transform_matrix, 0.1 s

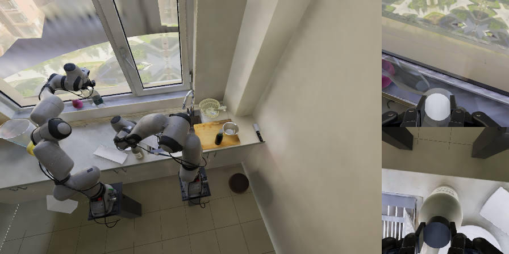R 287 73 203, -1 -2 -100, -11 99 -2, 37. L 819 399 395, 45 15 -88, 33 -95 0, 35. Camera -376 -274 1322, 56 -10 -82, -18 -98 0
right matrix: -0.994 -0.108 -0.007 0.287 -0.108 0.994 -0.022 0.073 0.009 -0.021 -1.000 0.203; gripper: 0.037
left matrix: 0.833 0.326 0.447 0.819 0.289 -0.945 0.151 0.399 0.472 0.003 -0.882 0.395; gripper: 0.035

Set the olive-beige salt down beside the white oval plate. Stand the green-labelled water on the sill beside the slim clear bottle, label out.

right matrix: -0.994 -0.114 0.002 0.288 -0.114 0.994 -0.006 0.080 -0.001 -0.006 -1.000 0.210; gripper: 0.000
left matrix: 0.808 0.301 0.506 0.841 0.257 -0.954 0.156 0.390 0.530 0.004 -0.848 0.419; gripper: 0.000
